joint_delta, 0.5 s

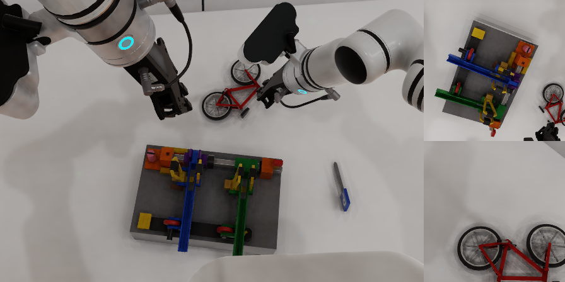R joints 58 105 -125 -39 60 43 -17, 516 -105 39, 41 22 -88, 70 -69 16, 11. L joints -76 -85 -78 -83 -80 102 -342, 361 44 290, 9 -28 -95, 99 16 5, 14. Camera 87 33 753, 42 -4 -91, -10 -100 0

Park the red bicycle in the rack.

R502503503505505497495489 L500500500500500500500499
